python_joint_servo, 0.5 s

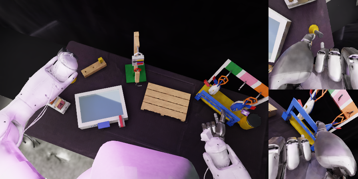R joints 27 -60 41 102 49 -39 26, 495 -289 88, 97 24 2, -2 -1 100, 71, tips -62 -53 198, -58 -137 199, -27 -77 97, -7 -80 91, 11 -88 81. L joints 66 -62 22 81 -124 44 -17, 500 471 127, -16 47 -87, 94 33 0, 36, tips -50 72 194, -49 117 195, -27 77 97, -6 80 92, 12 87 83. Camera 179 28 1032, 32 10 -94, 28 -96 0
right.servo_j([0.472, -1.048, 0.710, 1.781, 0.858, -0.688, 0.455])
right.gripper.move(0.071)
right.move_thumb(-0.062, -0.053, 0.198)
right.move_index(-0.058, -0.137, 0.199)
right.move_middle(-0.027, -0.077, 0.097)
right.move_ring(-0.007, -0.080, 0.091)
right.move_little(0.011, -0.088, 0.081)
left.servo_j([1.150, -1.082, 0.381, 1.407, -2.165, 0.762, -0.299])
left.gripper.move(0.036)
left.move_thumb(-0.050, 0.072, 0.194)
left.move_index(-0.049, 0.117, 0.195)
left.move_middle(-0.027, 0.077, 0.097)
left.move_ring(-0.006, 0.080, 0.092)
left.move_little(0.012, 0.087, 0.083)

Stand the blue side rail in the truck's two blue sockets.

right.servo_j([0.353, -1.163, 0.726, 1.894, 0.909, -0.610, 0.525])
right.gripper.move(0.074)
left.gripper.move(0.037)
left.move_thumb(-0.050, 0.073, 0.194)
left.move_index(-0.049, 0.116, 0.195)
